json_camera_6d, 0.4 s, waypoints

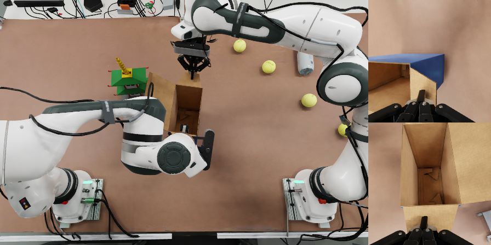R 34 -191 898, -5 72 70, -98 -15 9, 0. L -1 68 806, 7 -2 100, -14 99 3, 0. Camera 1039, -1 -35 -94
{"right": {"position": [0.034, -0.191, 0.898], "rotation": [-0.172, 0.681, -0.712, -0.984, -0.155, 0.090], "gripper": 0.000}, "left": {"position": [-0.001, 0.068, 0.806], "rotation": [0.988, 0.141, -0.066, -0.140, 0.990, 0.029], "gripper": 0.000}}

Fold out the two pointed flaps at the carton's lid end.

{"right": {"position": [0.033, -0.197, 0.905], "rotation": [-0.144, 0.688, -0.711, -0.988, -0.138, 0.067], "gripper": 0.000}, "left": {"position": [-0.013, 0.069, 0.803], "rotation": [0.989, 0.134, -0.065, -0.128, 0.988, 0.084], "gripper": 0.000}}
